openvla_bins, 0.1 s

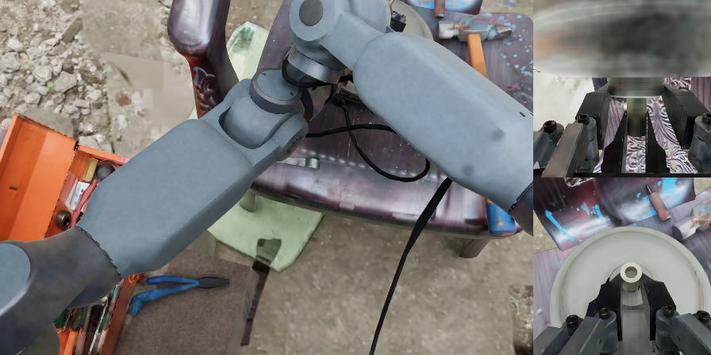R 166 -233 855, 33 -25 91, 85 50 -17, 15. L 165 -223 878, 58 -53 62, -77 -60 21, 40. Camera 859, -6 -24 -97

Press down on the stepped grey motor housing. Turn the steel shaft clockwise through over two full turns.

128 128 128 128 128 128 0 128 128 128 128 128 128 51
